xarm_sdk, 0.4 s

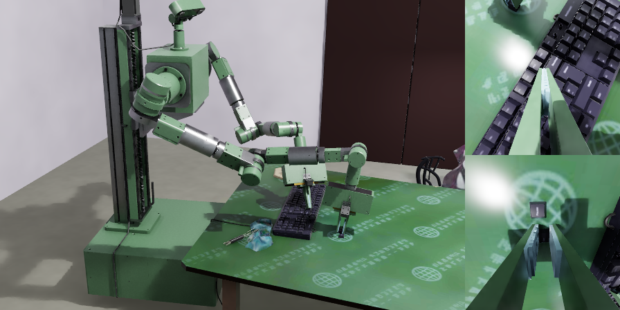R 692 -265 18, -13 1 -99, -99 9 13, 14. L 578 -145 40, 19 -47 -86, -92 -38 0, 0. Base. Head -25 50. Camera 605 -1953 884, -16 93 -34, 99 17 0
right.set_servo_cartesian([692.4, -265.3, 18.3, 172.7, -0.2, -95.1])
right.set_gripper_position(135)
left.set_servo_cartesian([578.3, -145.1, 40.2, 179.8, -30.8, -67.5])
left.set_gripper_position(0)
base.move(0.0, 0.0, 0.0)
head.move(-25.0, 50.0)

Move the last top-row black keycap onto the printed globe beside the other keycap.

right.set_servo_cartesian([692.5, -266.3, 15.8, 172.8, 0.0, -95.2])
right.set_gripper_position(78)
left.set_servo_cartesian([577.8, -143.7, 38.7, 179.5, -30.1, -67.2])
base.move(-0.1, -0.1, 0.0)
head.move(-24.9, 50.0)
